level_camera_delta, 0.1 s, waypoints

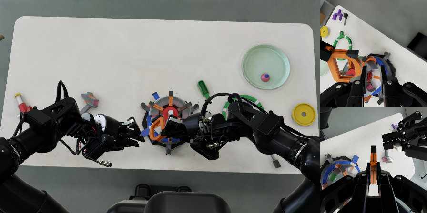R 18 1042 142, -67 75 -4, -70 -60 39, 12. L -67 1071 124, 64 75 -15, -69 48 -54, 23. Camera 1358, 0 98 21, 100 0 0

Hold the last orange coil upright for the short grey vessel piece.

R524493529501507499488 L500500501500498501501
